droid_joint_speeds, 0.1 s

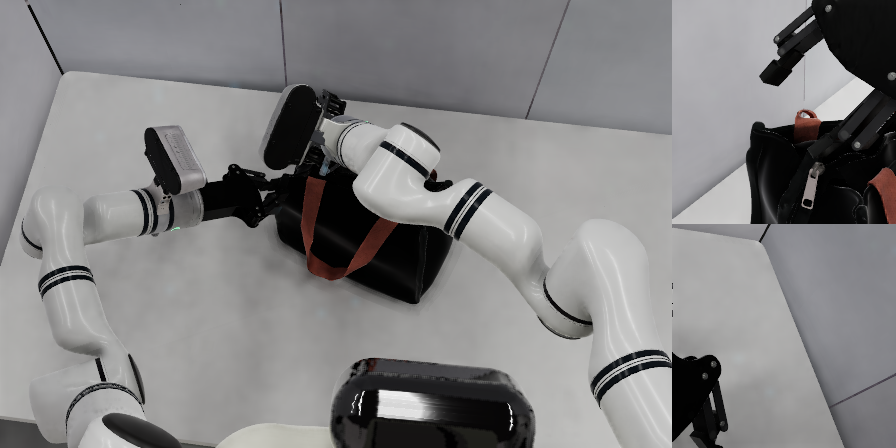R joints 92 117 -116 -40 -138 -53 168, 525 153 234, 56 36 -74, 82 -30 48, 60. L joints -28 -109 48 53 113 85 -91, 457 197 167, 49 -71 -50, -83 -56 -2, 12. Camera -85 54 1224, 43 5 -90, 11 -99 0

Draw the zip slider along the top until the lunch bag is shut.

[0.14, -0.04, -0.27, 0.18, 0.29, 0.15, 0.03, 0.00, 0.08, -0.07, 0.01, 0.18, 0.02, 0.03, -0.07, 0.79]
